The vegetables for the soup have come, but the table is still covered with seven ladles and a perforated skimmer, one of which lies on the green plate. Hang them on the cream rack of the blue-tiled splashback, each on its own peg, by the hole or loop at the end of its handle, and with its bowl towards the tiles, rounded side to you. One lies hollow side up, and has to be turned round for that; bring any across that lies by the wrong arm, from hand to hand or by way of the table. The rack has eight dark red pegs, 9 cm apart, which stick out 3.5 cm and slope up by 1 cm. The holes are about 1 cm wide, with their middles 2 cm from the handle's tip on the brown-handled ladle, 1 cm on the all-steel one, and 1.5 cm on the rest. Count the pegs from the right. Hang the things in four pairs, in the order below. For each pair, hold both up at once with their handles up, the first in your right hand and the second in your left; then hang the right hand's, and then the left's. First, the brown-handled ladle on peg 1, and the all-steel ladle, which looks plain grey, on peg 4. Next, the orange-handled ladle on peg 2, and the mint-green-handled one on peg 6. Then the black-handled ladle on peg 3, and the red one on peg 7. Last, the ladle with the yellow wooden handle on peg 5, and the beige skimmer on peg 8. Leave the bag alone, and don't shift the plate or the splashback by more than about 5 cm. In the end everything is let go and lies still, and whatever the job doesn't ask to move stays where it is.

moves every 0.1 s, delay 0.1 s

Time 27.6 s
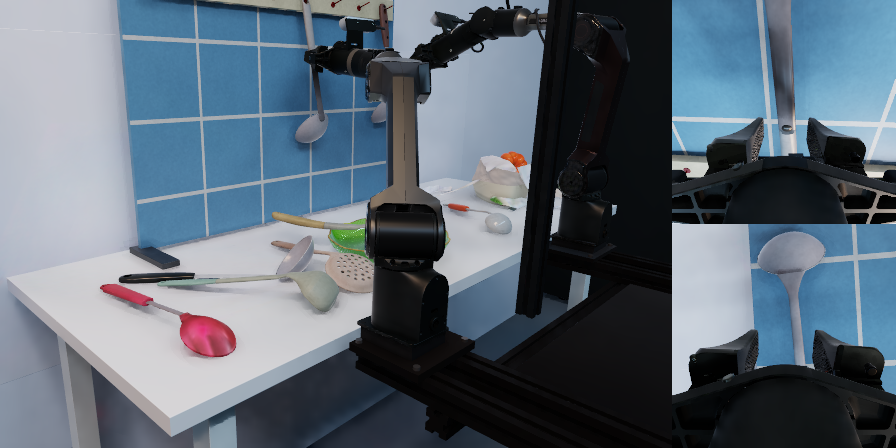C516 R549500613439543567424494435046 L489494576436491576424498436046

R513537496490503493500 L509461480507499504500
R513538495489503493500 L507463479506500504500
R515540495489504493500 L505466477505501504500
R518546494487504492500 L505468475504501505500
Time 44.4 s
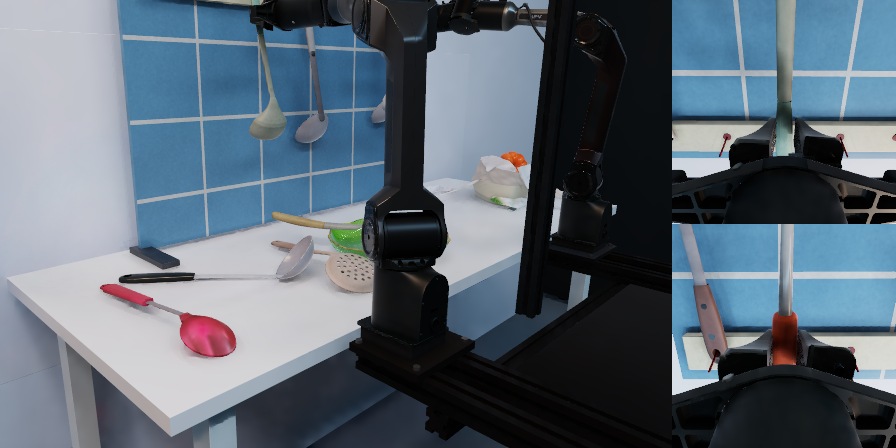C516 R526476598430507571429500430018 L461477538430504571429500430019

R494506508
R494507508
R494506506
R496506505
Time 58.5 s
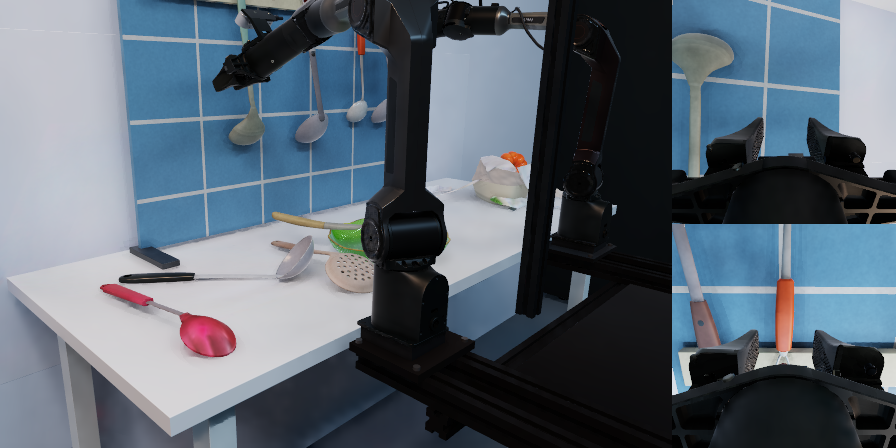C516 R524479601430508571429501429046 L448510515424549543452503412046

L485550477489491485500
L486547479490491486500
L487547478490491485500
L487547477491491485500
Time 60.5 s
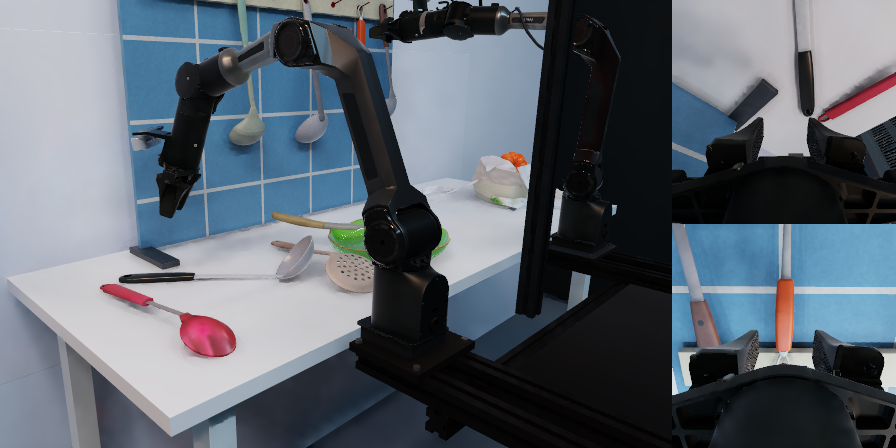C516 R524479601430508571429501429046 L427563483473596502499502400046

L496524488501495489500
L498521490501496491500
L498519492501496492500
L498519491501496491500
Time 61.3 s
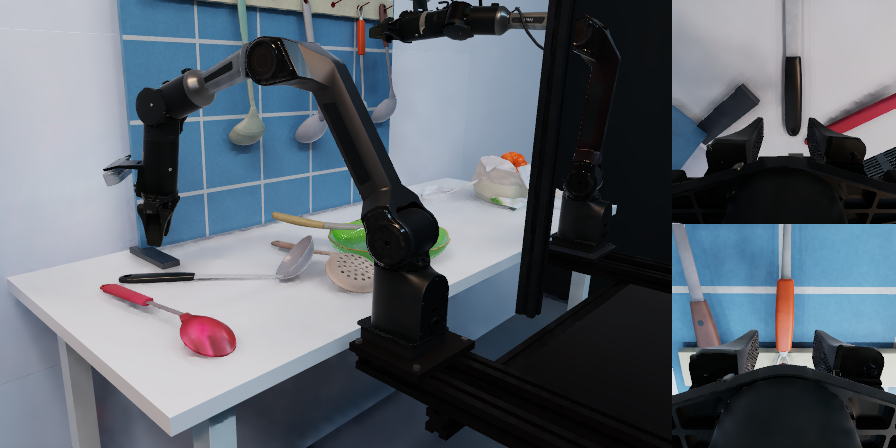C516 R524479601430508571429501429046 L423573476489599505509506401046

L500514495500498494500
L500514494501498494500
L501512494501498495500
L502510496500499496500
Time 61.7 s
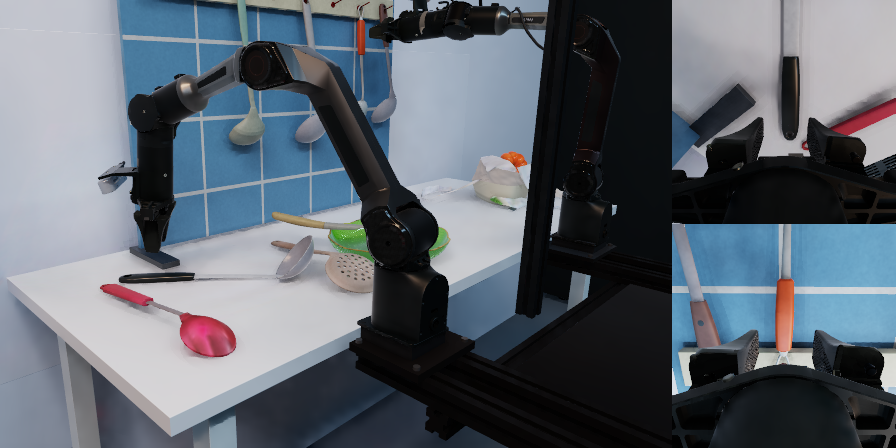C516 R524479601430508571429501429046 L422575475492600506511506401046

L503508498500499496500
L503508499500500497500
L503507498499500497500
L503507498
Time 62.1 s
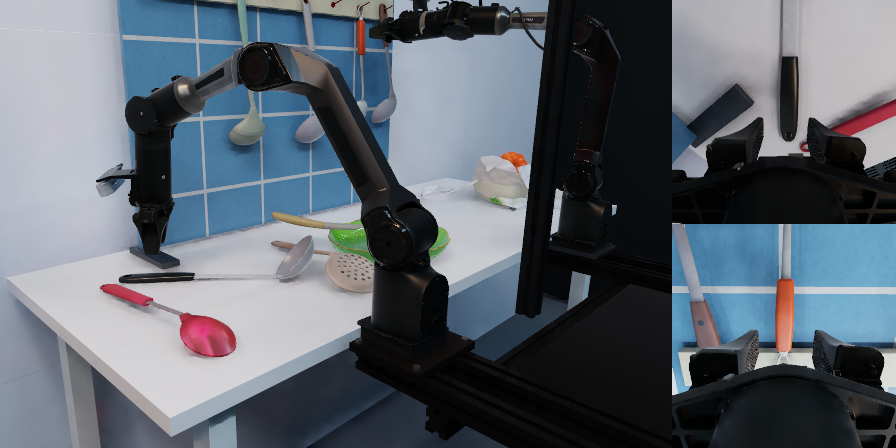C516 R524479601430508571429501429046 L422576475493600506512507401046

L503506498
L502503499
hold
hold
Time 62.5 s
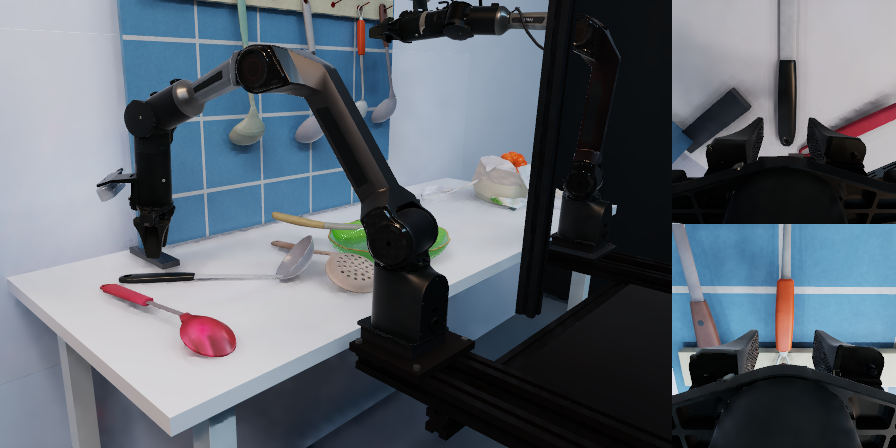C516 R524479601430508571429501429046 L423577474495600505512506401046

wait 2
L500505500
L500510500500500499500
L500520500499500497500
L501529500498500495500
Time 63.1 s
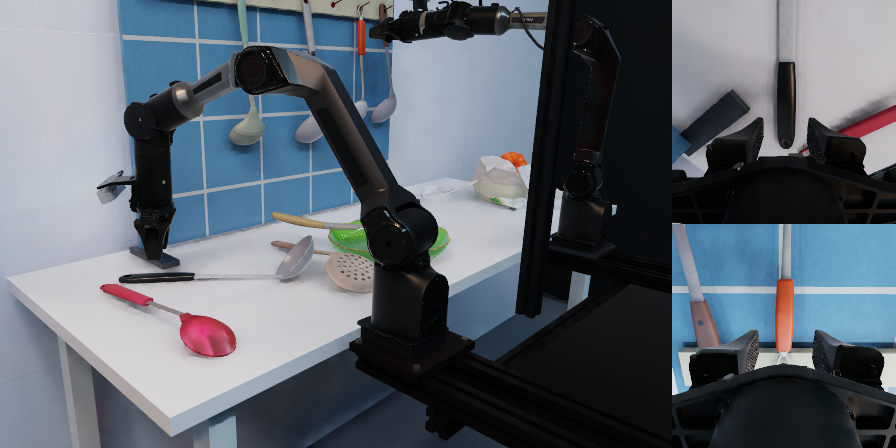C516 R524479601430508571429501429046 L424579474496600505512505401046

L500530501498500496500
L500527501498501497500
L499517502
L497510503
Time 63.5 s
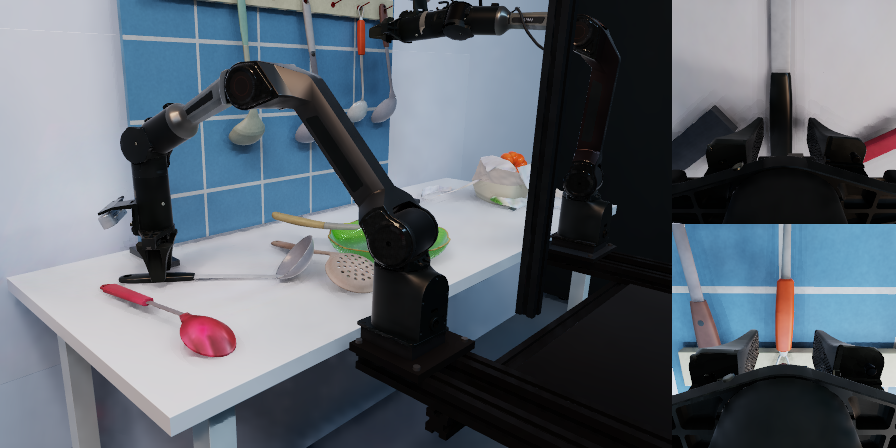C516 R524479601430508571429501429046 L425589473503600501512501401046

L496504504
L497502504
L497500504501500502460
L497500504501500502460
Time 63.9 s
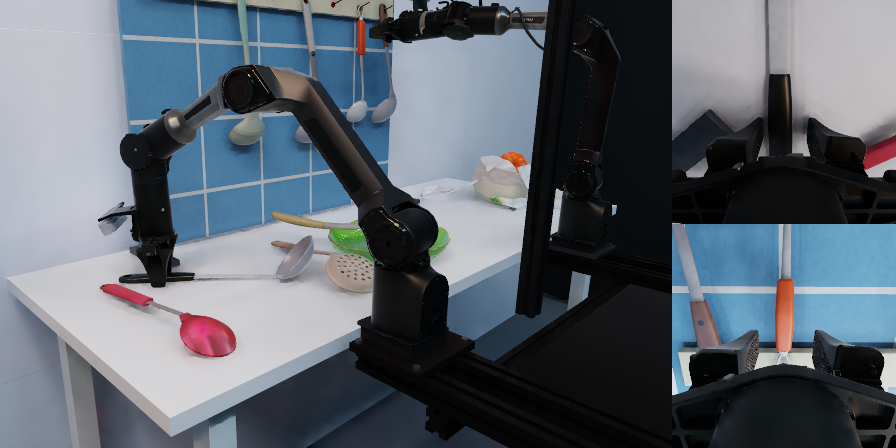C516 R524479601430508571429501429046 L425590473504600501512501401039

L498500504501500501468
L498500504501500501478
L498500503501500501478
L499500502501500501478
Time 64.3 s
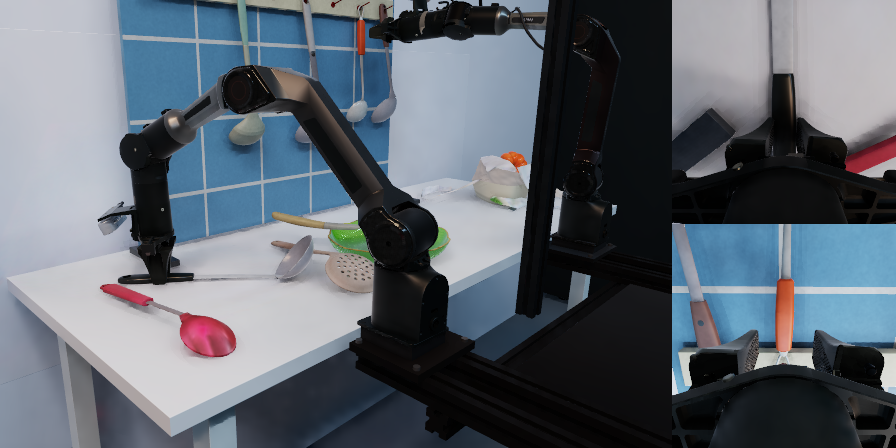C516 R524479601430508571429501429046 L424590474503600501512501401023

R500501497498499501500 L498494502
R500501495496499502500 L498489502501500503490
R499501488491499505500 L498474501502500505490
R499501482487499507500 L498460500504500506490
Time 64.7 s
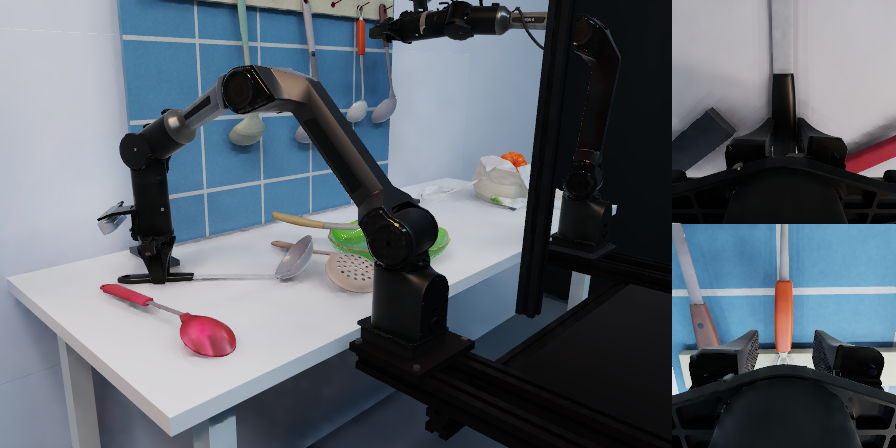C516 R523480600429509570429497429046 L424590474502600502512502401023

R500501485490499505500 L500465499503500505490
R500501484488499505500 L506463500504500503490
R500503482486499505500 L513462501505499501490
R500503482486499505500 L514463501505499500490
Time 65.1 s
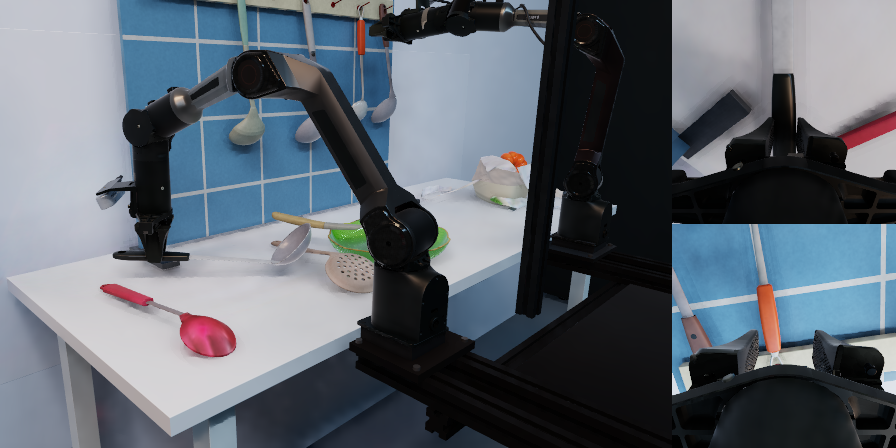C516 R523480594428514568431484430046 L423579476495600507512507401023

R500500481486498505500 L519462505508499499490
R500499481486497505500 L526462507511499497490
R500498481486497505500 L531464508512499495490
R499497480486497505500 L533465511513499495490
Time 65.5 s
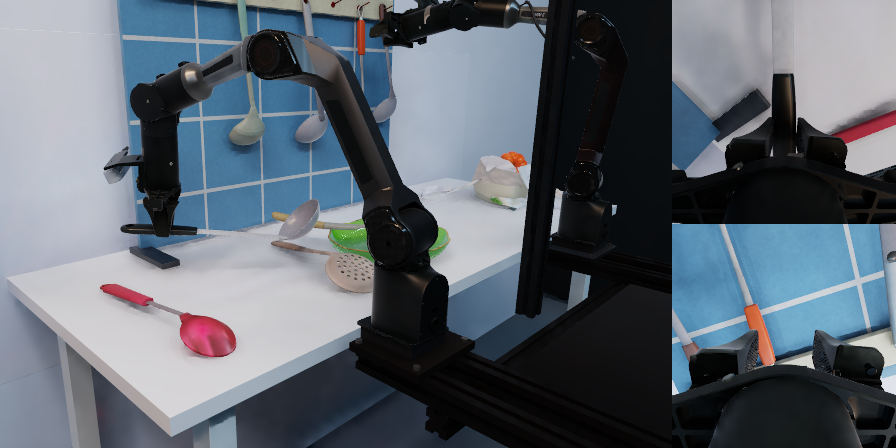C516 R523482588426522563433468433046 L427568479494598517513518402023

R499497480486497505500 L534466512514499494490
R499497480486497505500 L536466513514499494490
R499496486491497504500 L527474509510500495490
R499496486491497504500 L528474509510500495490
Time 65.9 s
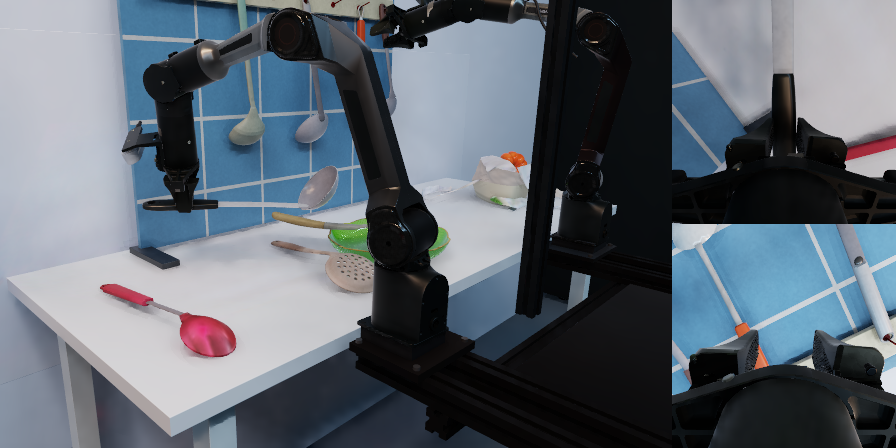C516 R523483582423528557437454438046 L435558484497595532516532406023

R499496484489496504500 L531472512512501495490
R499496481487496504500 L536468515514501494490
R499495485491496503500 L529474511511501495490
R499496485491496503505 L530474511511501495490
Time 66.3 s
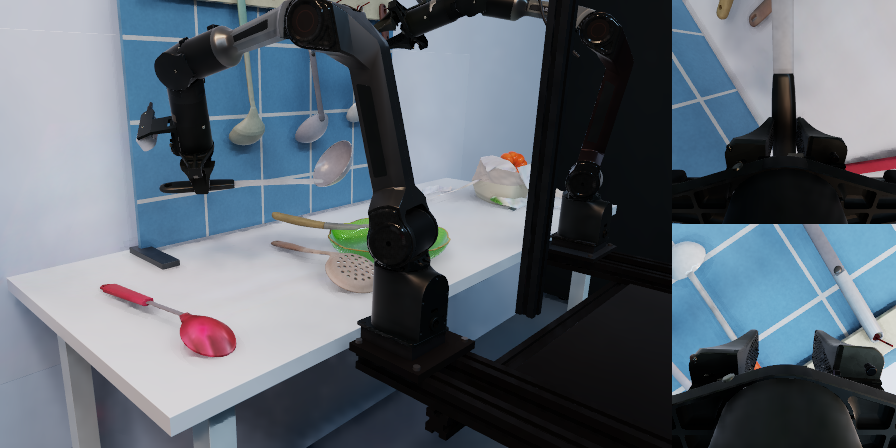C516 R522483577420533551440444442046 L442550488499590544517543411023

R500497484489496503505 L533472512512502495490
R500497482487496504500 L537468515515502494490
R500496487491497503500 L529474512511502495490
R499495487491496503500 L530474512512502495490
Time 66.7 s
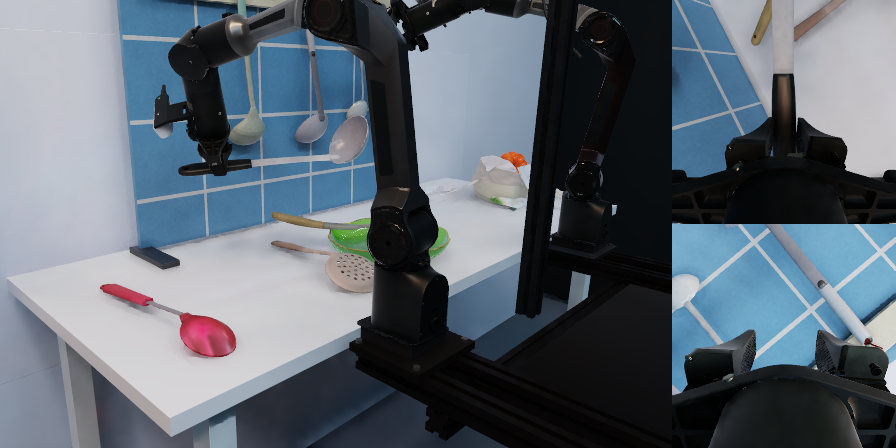C516 R522484572418537543444436448051 L449543492502583555519554418023

R499496485490495503500 L532472512513502495490
R499496481487494503500 L537467514515503494490
R500496487491496503500 L529474511511503496490
R500495487491496503500 L529473512511503495490
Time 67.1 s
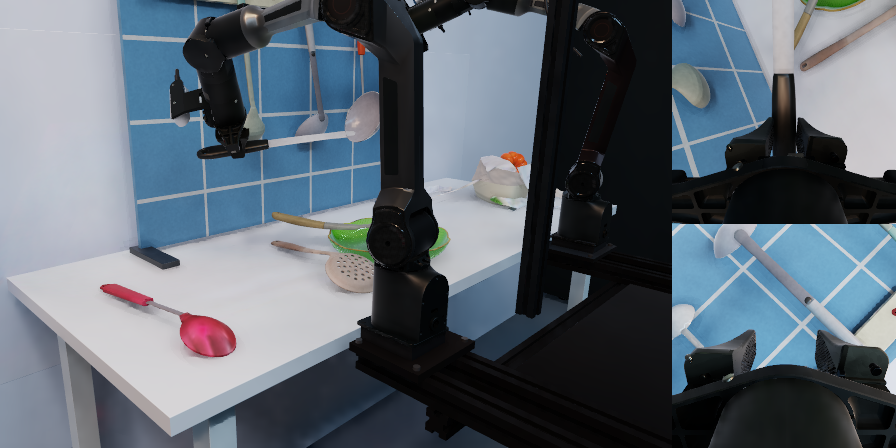C516 R521485567415541534447428454051 L457535496505575566520564426023

R500496486490495503500 L533472512513503495490
R500497484488494503500 L538467515515504494490
R500496488491496503500 L530474511512504495490
R500495487491495503500 L529473511512504495490
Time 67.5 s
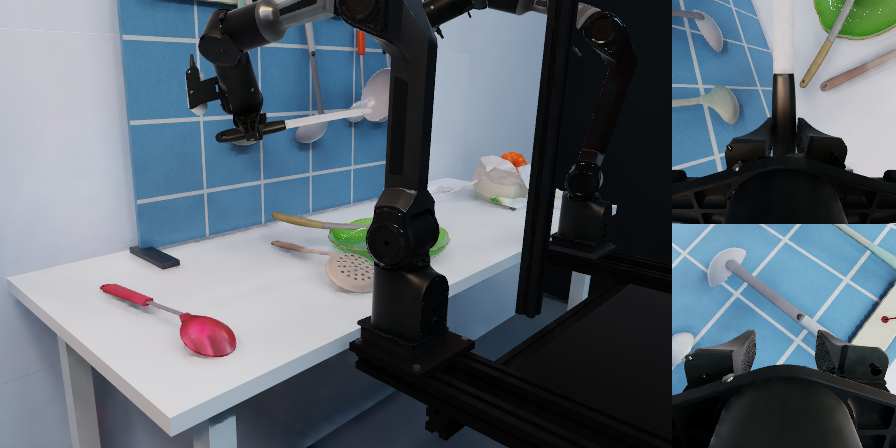C516 R521485562413543524451422461051 L464527501509566575521572434023

R500496486490495503500 L531471512513504494490
R500497483488493503500 L536466514515505494490
R499497481487493503500 L539462515516506493490
R499498481486492502500 L539462515516507493490
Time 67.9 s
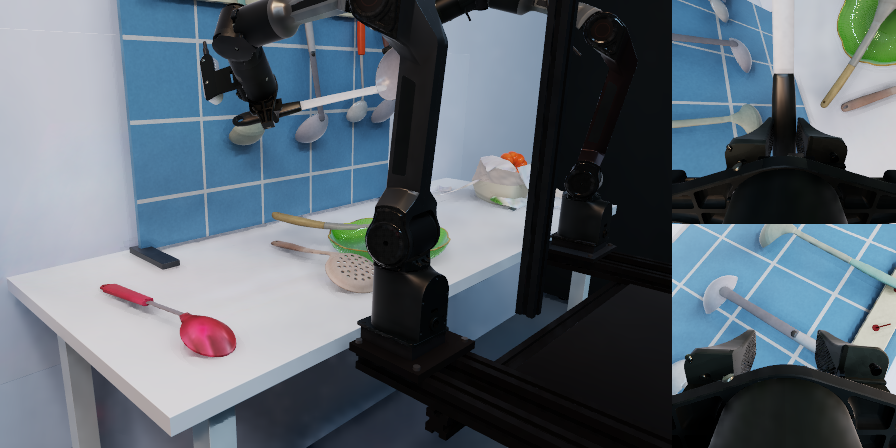C516 R521485557411543513455416469051 L472519506513555583522579444023

R499499481486493502500 L539463514516507493490
R499499481486492502500 L540463514516508492490
R499499482486492503500 L540462513516508492490
R499501483486492502500 L538463513516508492490
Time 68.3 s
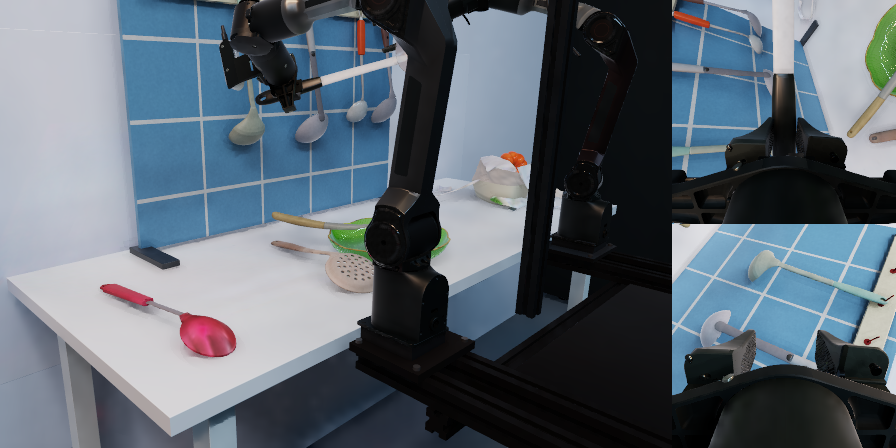C516 R521484550409542499459411479051 L481509512520540589524586456023

R498503482485492502505 L539463513515509491490
R498504481485491502505 L538462513515509491490
R498505483486492501500 L535465511514509492490
R497504482484491502500 L534467515513508493490
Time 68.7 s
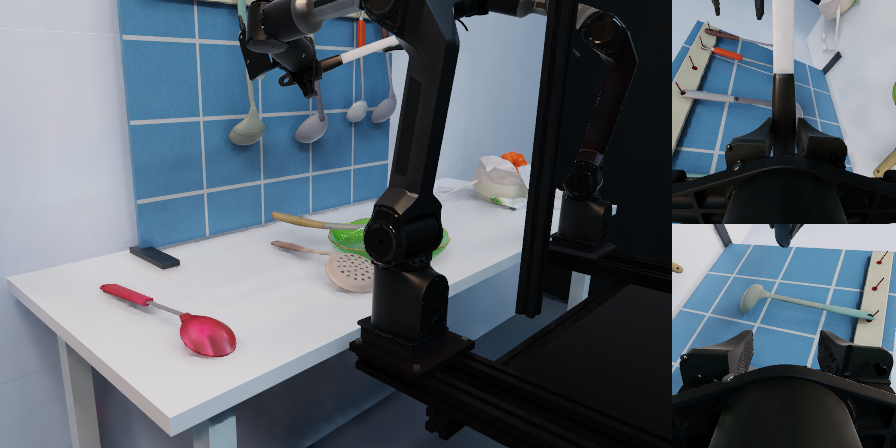C516 R521484544409538485463408490055 L491500517529525592529590467023

R497505483484491502500 L531470518512507494490
R497505485486492501500 L526475517509506495490
R497505486487492501500 L518483517506503496490
R498504488487493501500 L512490516504502497490
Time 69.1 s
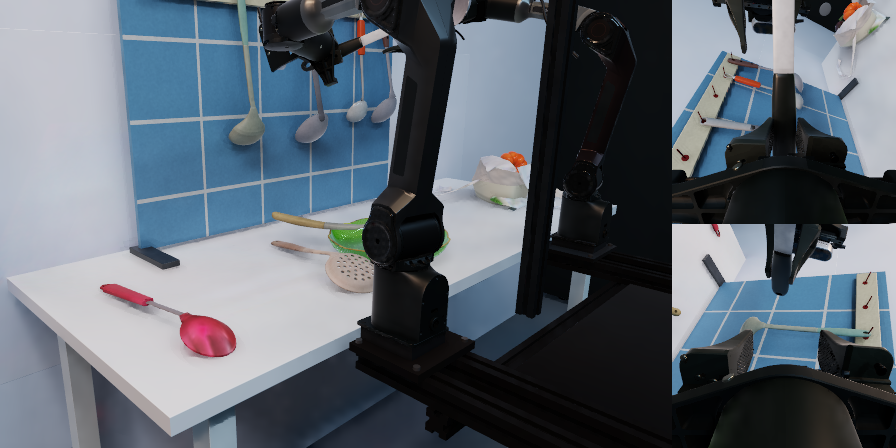C516 R521484538410533471465406502055 L500493523537513592531592474023

R498504489488494501500 L510493516503501498490
R498504491489495501500 L508493513503501498490
R498503495493496500500 L506493508502501498490
R498503495493496500500 L505493505
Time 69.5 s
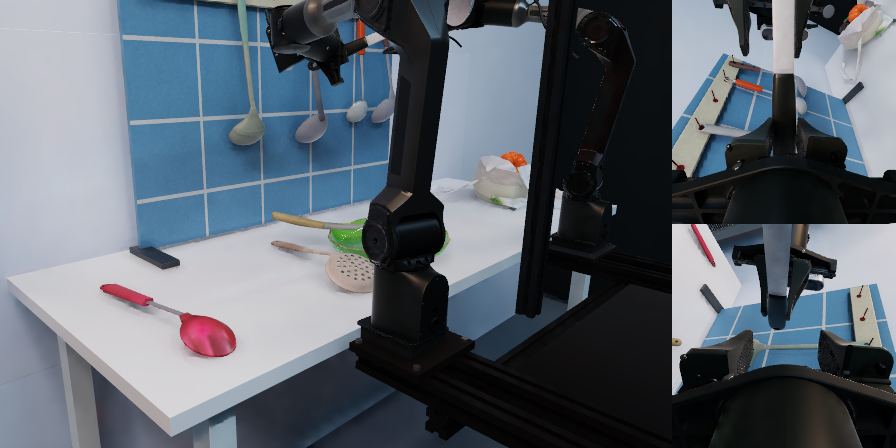C516 R521484534412527462466407512055 L502493529537512592532592475023

R498503494493496501500 L505493504
R498503493491495501500 L506493504
R498503493491495501500 L506493505
R498503494492496501500 L505492503
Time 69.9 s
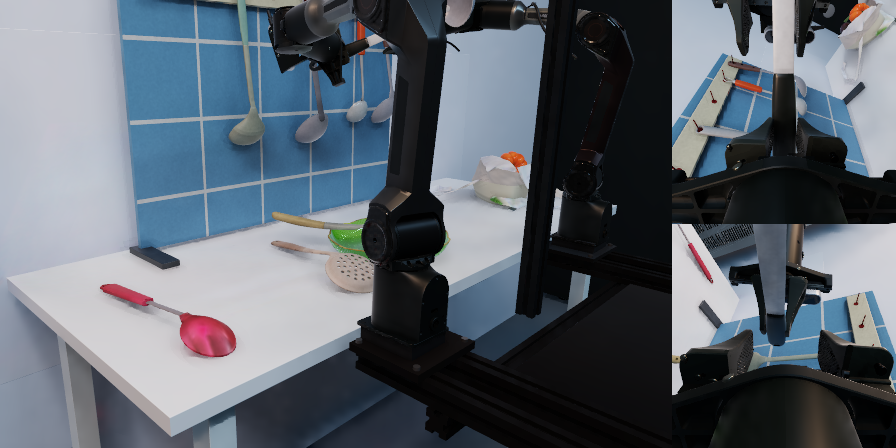C516 R521484532413523456467407517055 L503494530537512592532592475023

R498503494493496501500 L504492501
R498503497495497500500 L503492499
R498503498497498500500 L503493499
R499503500 L503492499
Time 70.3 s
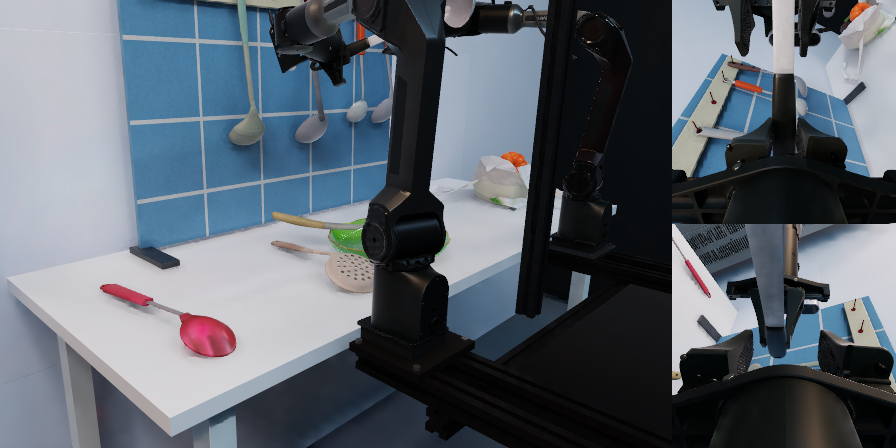C516 R520484530414519453467408522055 L503494531537512592531592475023

R499503500 L503492499
R499503500 L503493499
R499503500 L503496499
R499502500 L503498499
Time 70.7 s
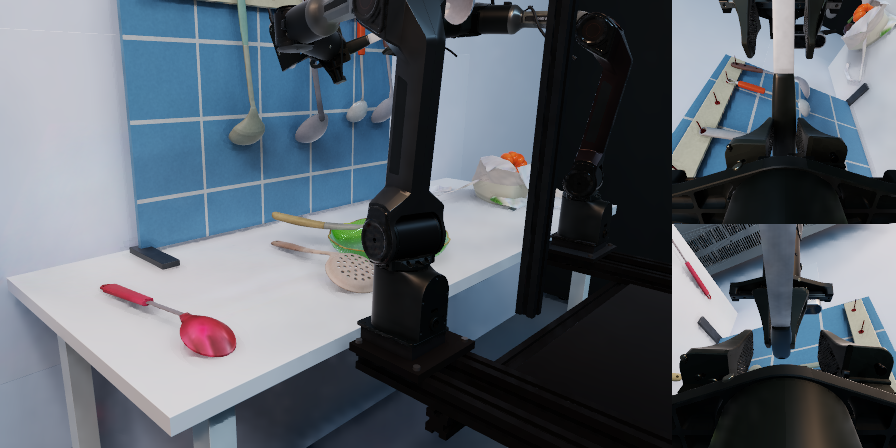C516 R520485530414519452467408522055 L503492531537511592532592477023

R499502500 L503499499
L503499499
L502499499
hold
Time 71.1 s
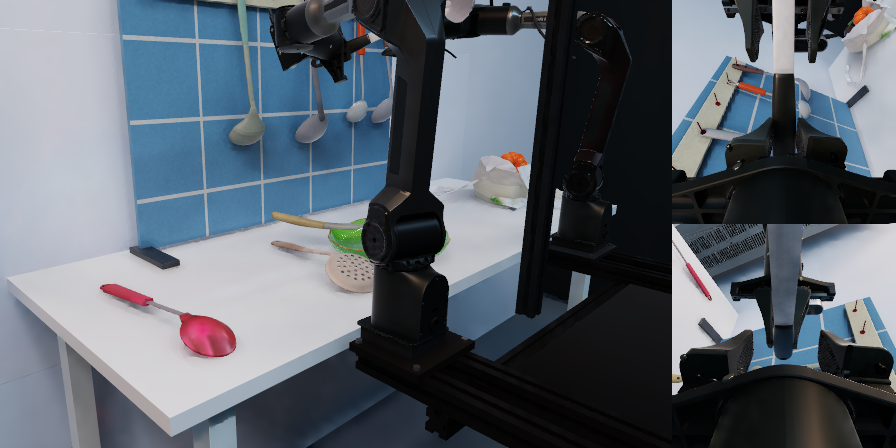C516 R520485530414519452467408523055 L504492531537510592533592477023

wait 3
R496501499
R493501497
R487503495499499500500
R483502492
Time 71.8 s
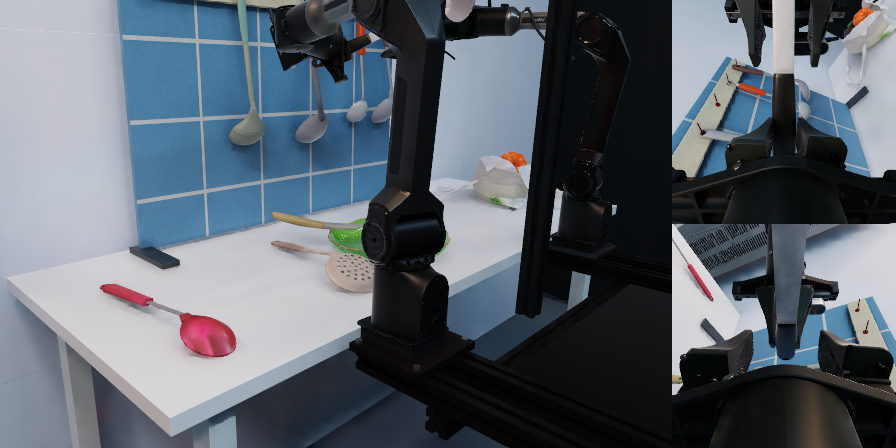C516 R519486529415519451466409523055 L504492531538510592533591477023

R485499495
R486497495
R488496496
R488496495
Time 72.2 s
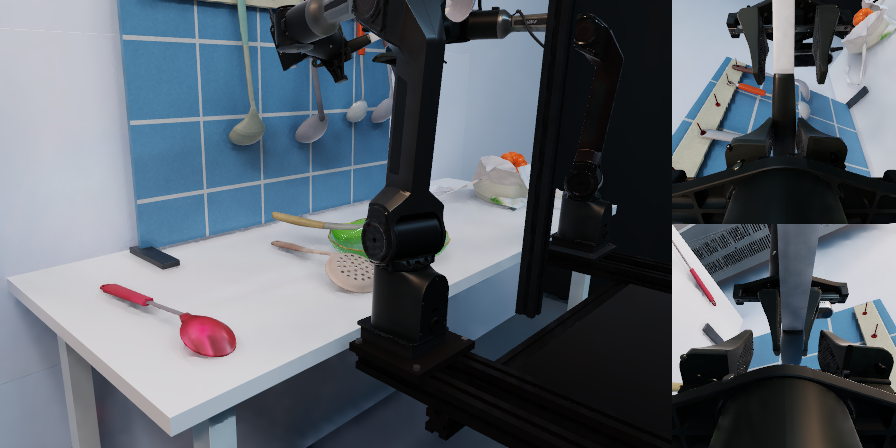C516 R515488527416520449464410524055 L504492531538510592533591477023

R489495496
R490495496
R490495496
R492495497
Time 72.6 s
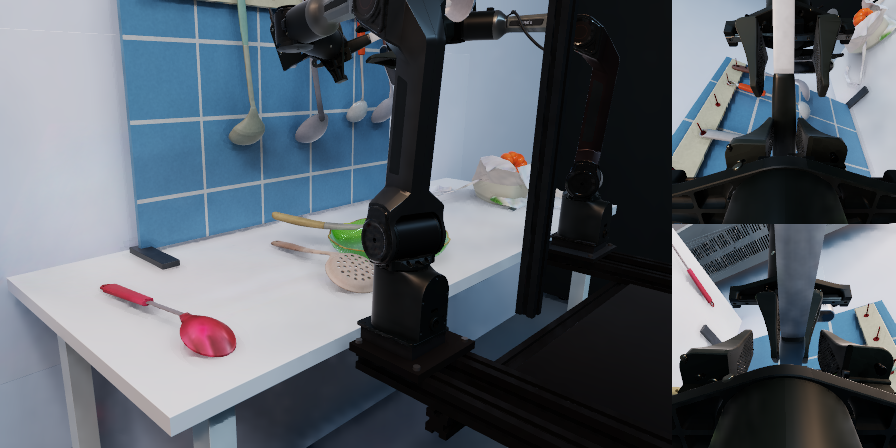C516 R512489525416520449465410524055 L504492531538510592533591477023

R493495498
R494495499
R495495499
R497495500
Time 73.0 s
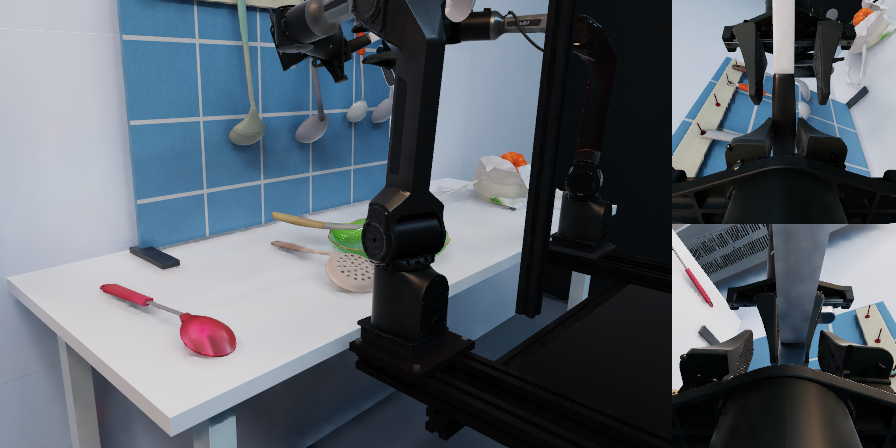C516 R510489524416520450465409524055 L504492531538510592533591477023

R498494500501501502460
R498494500501501502460
R498494500501501502460
R499498499501501500478
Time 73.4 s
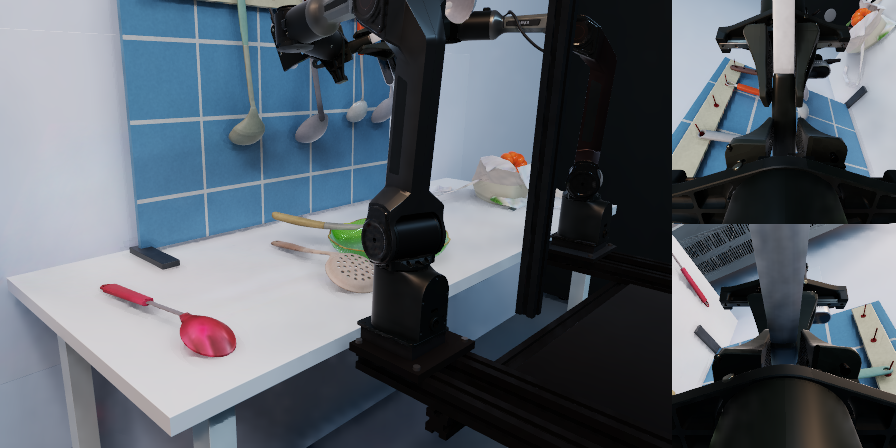C516 R509488525415518450466409524023 L504492531538511592532592476023

R499498499501500500478
R499498499501500500478
hold
hold
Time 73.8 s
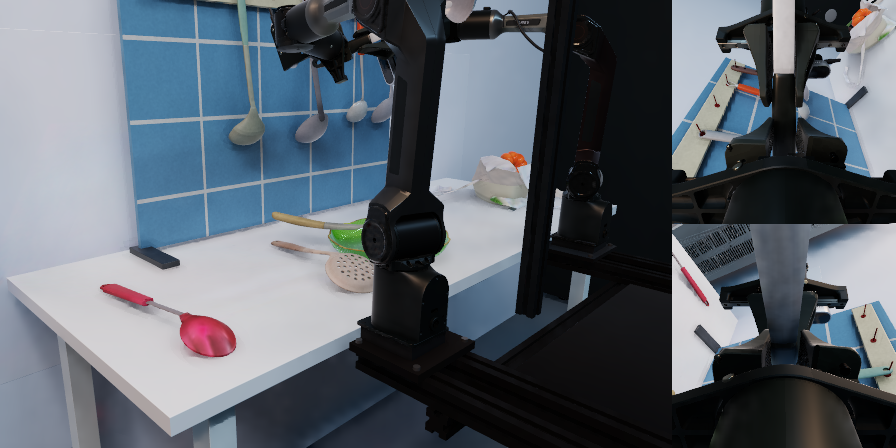C516 R509488525415519450466409524023 L504492531538510592532592476023

hold
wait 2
L500501500500500500530
L500501500500500500530
L500501500500500500525
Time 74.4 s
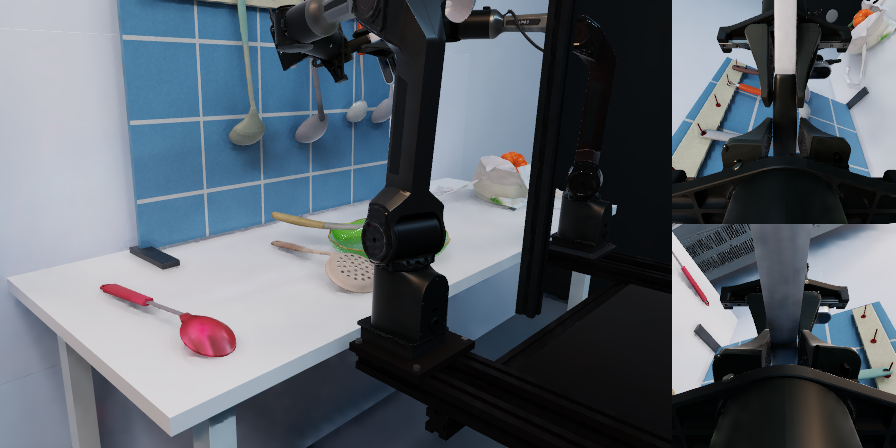C516 R509488524415519450466409523023 L504491531538509592534591477037

R501498502 L500503500500500502506
R502497503 L500503500
R502497502 L500503500
R502497501 L500503500
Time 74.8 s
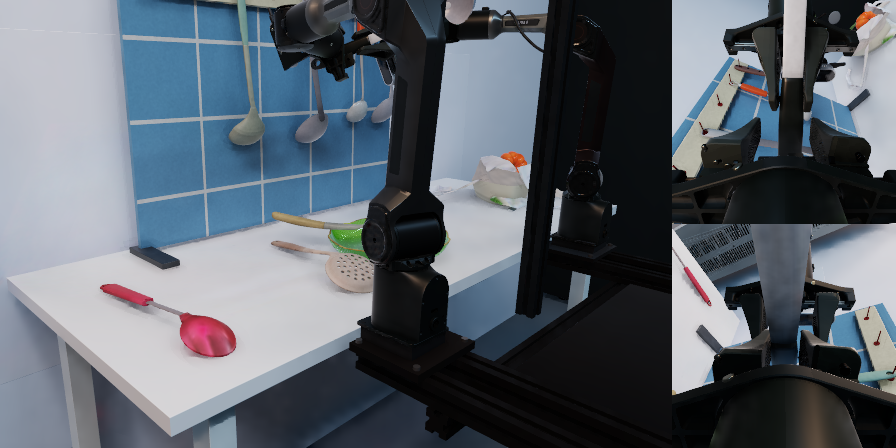C516 R509489524416520450465409522023 L504491531538509592535591477052

R501497501 L500503500
R501498501 L500503500
R501498501 L497502495
R501498500 L494501490
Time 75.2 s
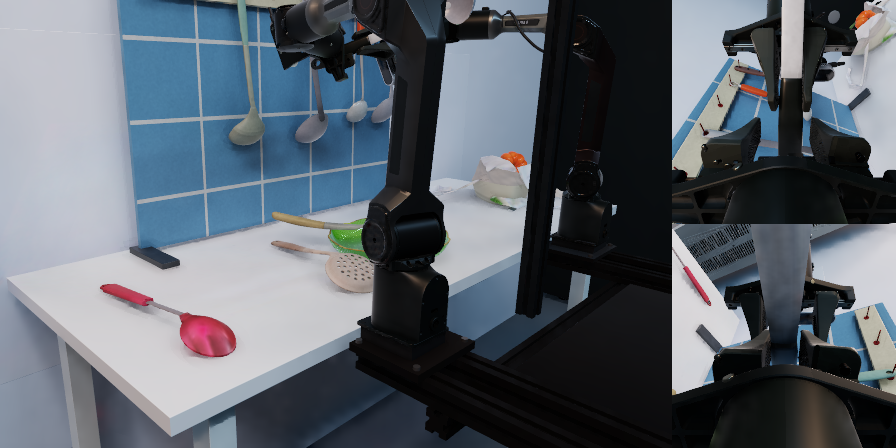C516 R509489524416520450465409522023 L504491531538509592533591477052

R501498500 L489502479499499501500
R501498499 L485504470498499502500
R501499501501501501490 L482511466496498505500
R501499502503503501490 L479517466495497508500
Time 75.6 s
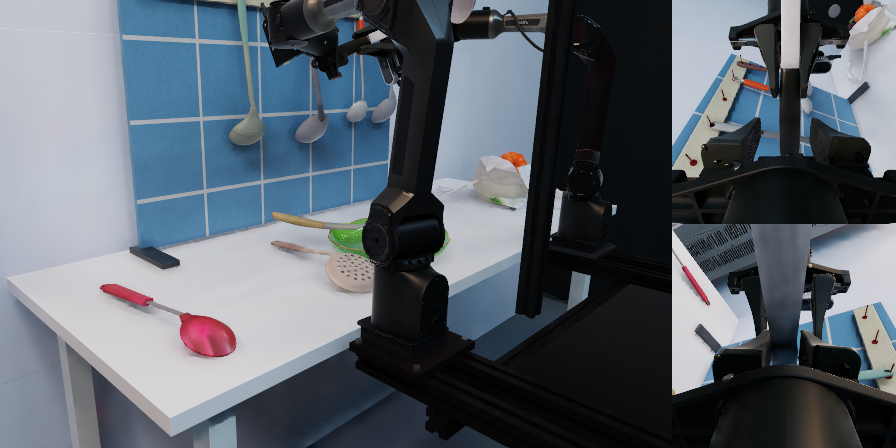C516 R509488524415519450466409523023 L500491525535510593532592478052

R501500503503503501490 L484517475495498507500
R500501506506505502490 L483522479493497509500
R499503508509507503490 L480527479492496511500
R499504509510507502490 L480527480492496511500
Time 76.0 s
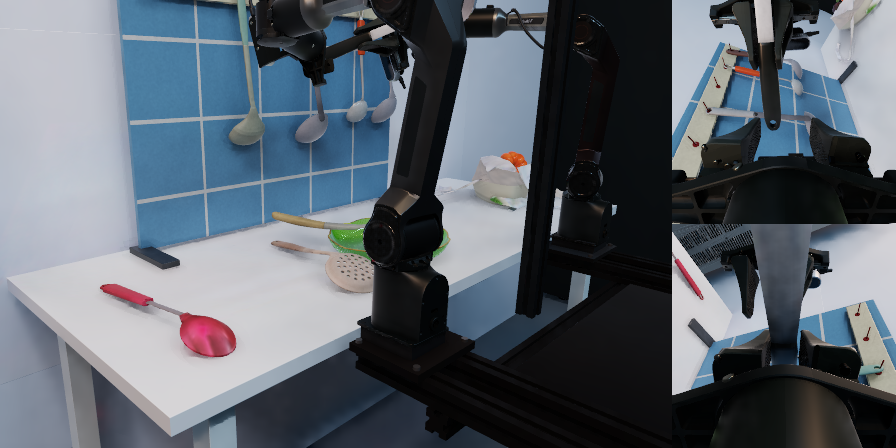C516 R510487526413518454469407521023 L494495516529519594523594474052

R499504511512509503490 L477529479491496512500
R500504512514509503490 L476531479489496512500
R500503511514509503490 L477530479490496511500
R499503512515509503490 L477531478489497511500
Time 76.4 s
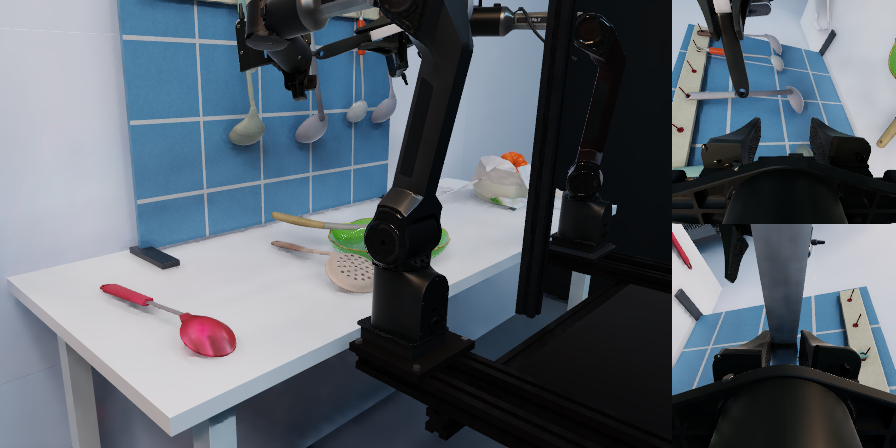C516 R510486529408519465475404513023 L486503510520531593511593466052

R499503513515510503490 L476532478488497511500
R499503513515509503490 L475532478488497511500
R500502513515509503490 L474533477487498511500
R500502513516509502490 L472534476487498511500
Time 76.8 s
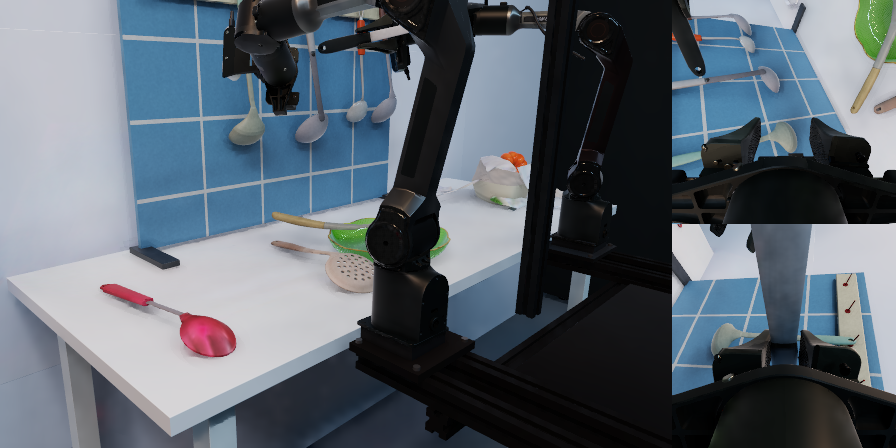C516 R510486533404519477480402501023 L478512503512544589500589455052

R500501513516509502490 L472534477487498510500
R500502514516509502490 L471536477486499509500
R500502514516510502490 L470538476485500508500
R500501514516510502490 L469538476485500508500
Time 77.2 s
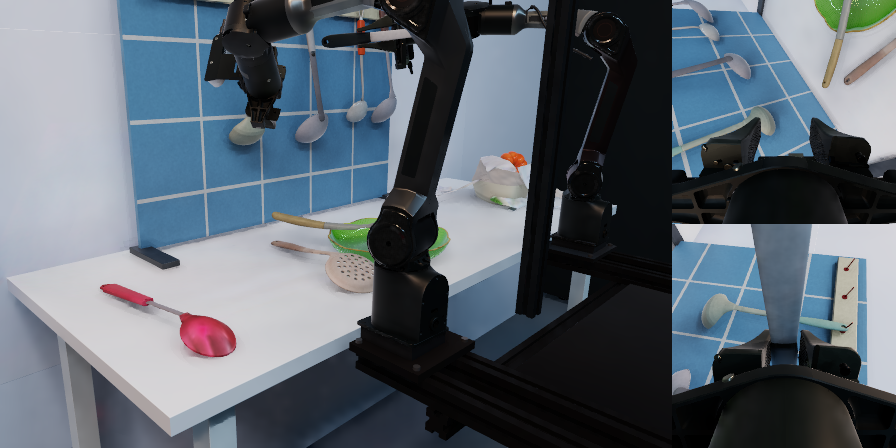C516 R510486538402519489483402488023 L471520495505557582488582444052

R501500514516509502490 L469537476485501508500
R501500514517509502490 L468535476485501508500
R501500514517509502490 L467534476485501508500
R501500514517509502490 L466533475485502508500
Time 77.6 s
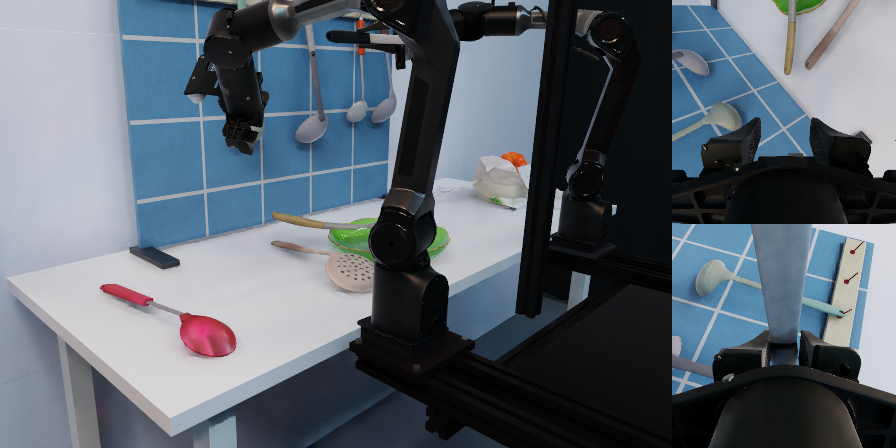C516 R510485542401516502484405475023 L463531488501570572479570432052

R501499514517509502490 L466533475484503508500
R501498514518509502490 L467532475485504507500
R501498514518509502490 L467533475485505507500
R501498514518509501490 L467533475485505506500
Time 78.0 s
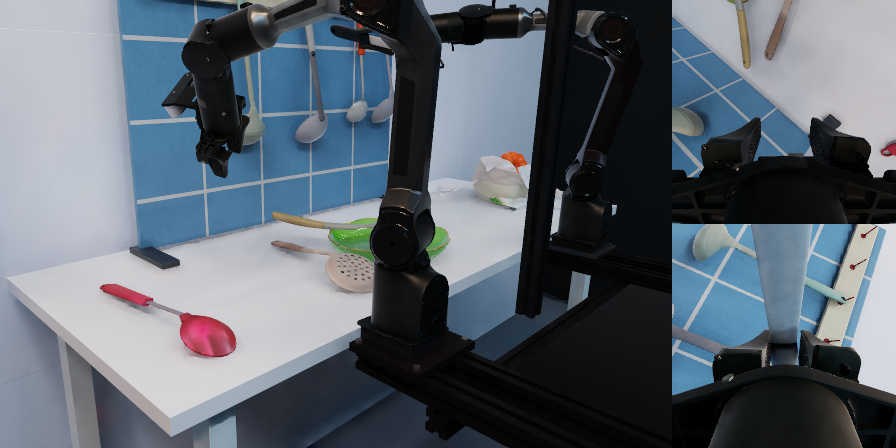C516 R510485546402513513483409461023 L453540480498580559470556423052

R501498514518509501490 L468533475485506506500
R501498514517509501490 L468532474485506505500
R501498513518509501490 L468532474485507505500
R501498513518509501490 L469531475485507505500
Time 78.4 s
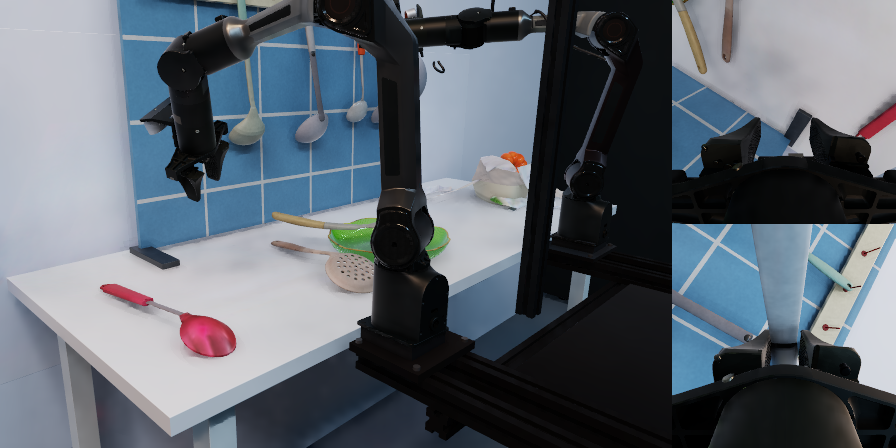C516 R511484551403508524480416449023 L444550473497589546460541418052

R500498513518509500490 L469532474485508504500
R500498513518509500490 L469532474485508504500
R499499513517509500490 L470531474486508504500
R499501513517509500490 L470531474486508504500
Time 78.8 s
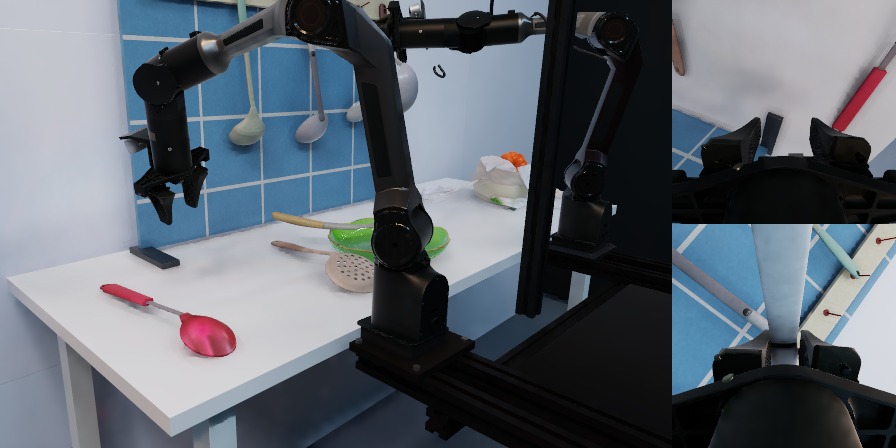C516 R512483555406502534476425438023 L436559466496595532449526418052

R498501513518510499490 L470531474486509504500
R498501512518509499490 L471530475486509503500
R498500513520510499490 L471531474486509503500
R499499514521511499490 L470531473486510502500
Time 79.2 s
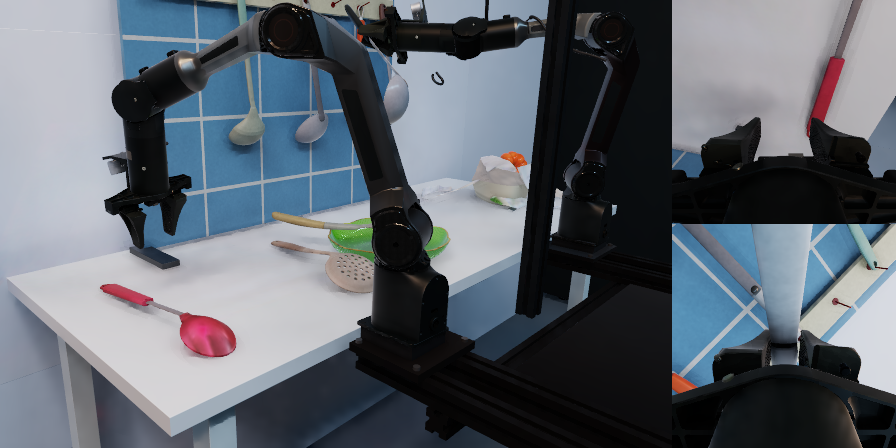C516 R512483560410496543470436430023 L427568459495598518439511421052

R498499510518509499490 L477525478489507502500
R499498511519510498490 L483519483492505501500
R499498512521511498490 L487515487494504501500
R500497515524513498490 L490511491496502501500
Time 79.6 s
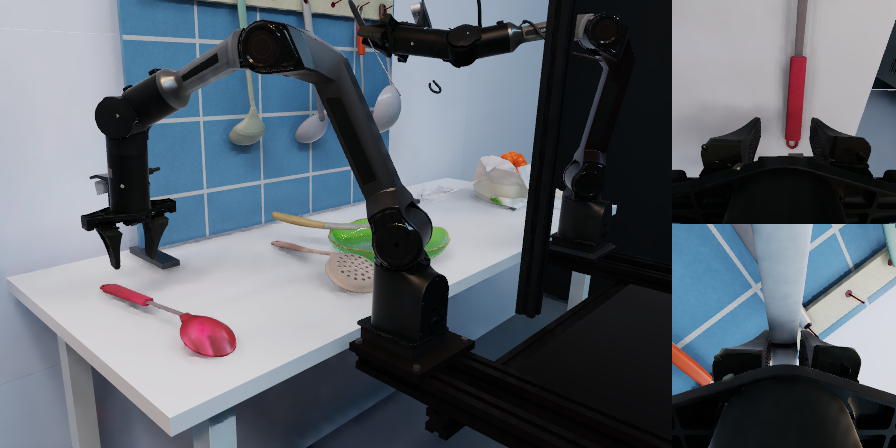C516 R513482564415488551461448424023 L421575453494600508432502427052

R500497516525514498490 L493508493
R500496516525514498490 L495506495
R500496515525514498490 L496505495
R501495515525515499490 L496505496
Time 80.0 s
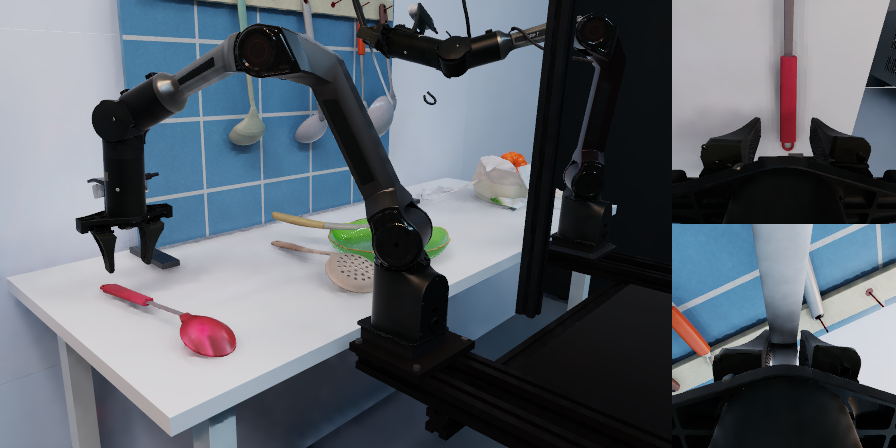C516 R513482570422477559449467420023 L420576452494600506430500428052

R501495515526515499490 L497505496
R500495514525514499490 L498504497
R500495514524514499490 L499503498
R496496513520511499490 L499502499
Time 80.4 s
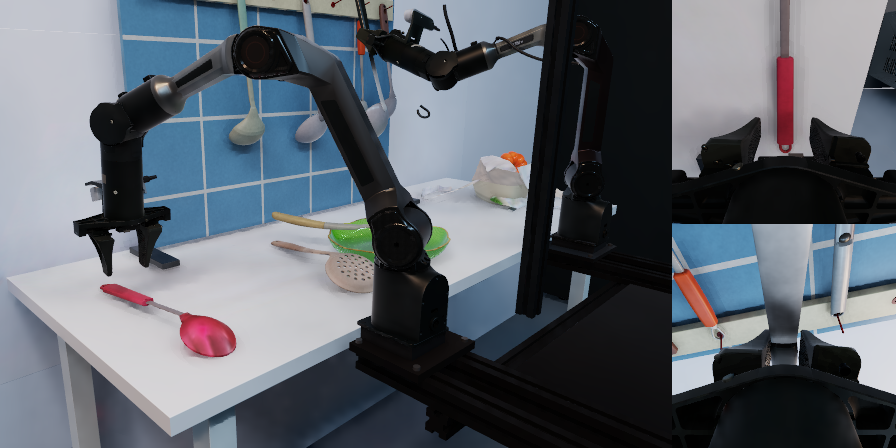C516 R513481576432464564437486424023 L419577451494600505430499428052

R493495511516508499490
R493494506512505500490
R492495503509502501490
R492496502507501501490
